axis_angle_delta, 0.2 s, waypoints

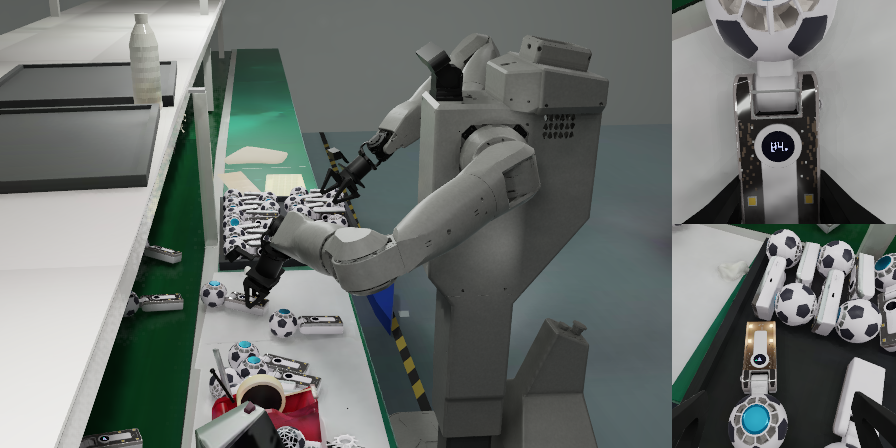R 343 -376 165, 75 26 -61, 33 -95 0, 88. L 562 33 32, 39 -16 -91, -38 -93 0, 43. Base. Camera 491 1783 867, -7 -94 -34, -100 8 0

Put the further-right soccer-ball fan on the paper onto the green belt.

right position: 0.0 0.0 0.0; rotation: 0.40 0.08 -0.91 0.1; gripper: 9.0
left position: -0.1 0.1 0.6; rotation: 0.34 0.65 -0.68 1.2; gripper: 0.0
